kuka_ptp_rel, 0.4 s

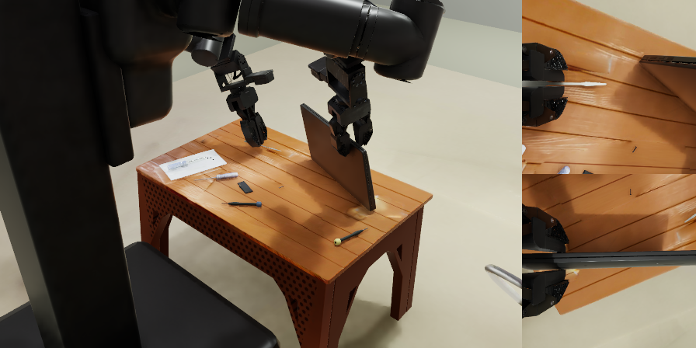R joints -74 -57 90 -119 -56 68 -3, 441 -220 168, 36 8 -93, 87 -38 31, 25. L joints -57 36 -84 -75 26 32 -38, 480 129 42, 9 -40 -91, -98 -22 0, 7. Camera -545 -827 800, 62 58 -53, 68 -74 0

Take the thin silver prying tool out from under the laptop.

R: GRIP(18.2)
L: PTP_REL {A1 1.20, A2 -0.67, A3 0.47, A4 2.52, A5 0.11, A6 -1.13, A7 0.94}
L: GRIP(0.0)
